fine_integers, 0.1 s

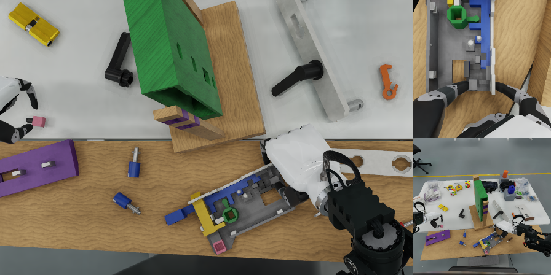R 321 -90 23, -22 37 -90, 85 53 1, 31, tips -3 110 204, -4 161 211, -13 120 143, -34 125 144, -52 130 146. L 372 332 43, -17 -24 -96, 98 -7 -16, 29, tips 11 111 206, 12 160 211, 20 119 144, 41 125 145, 59 131 146. Camera 317 -162 859, 6 22 -97, 12 -97 -21
32069,-9024,2347,-13262,-23978,-3064,3108,-285,10997,20445,-398,16141,21077,-1275,12024,14343,-3382,12453,14442,-5192,13038,14623,37152,33238,4348,22148,20986,-4533,2850,1062,11100,20599,1229,16011,21112,2021,11929,14388,4058,12540,14493,5854,13073,14564

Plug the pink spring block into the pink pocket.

32078,-9030,2353,-13273,-23976,-3074,0,-284,10941,20454,-399,16173,21088,-1275,12024,14343,-3382,12454,14440,-5192,13038,14623,36872,33336,3565,22097,21089,-4637,3455,1062,11134,20592,1229,15981,21100,2019,11931,14379,4057,12540,14493,5854,13073,14564
